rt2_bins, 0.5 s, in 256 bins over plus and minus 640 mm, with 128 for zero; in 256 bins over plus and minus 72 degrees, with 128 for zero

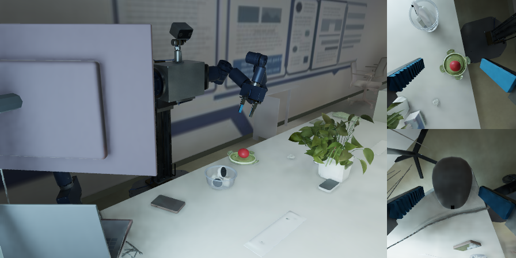R 364 -804 32, 10 14 -99, -83 56 -1, 89. L 464 164 306, -9 -34 -94, -96 26 -1, 92. Base. Camera 1390 -1149 783, -67 65 -34, 70 72 0

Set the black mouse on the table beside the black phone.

0 128 128 125 128 128 128 120 128 128 128 128 128 128 0 128 128 128
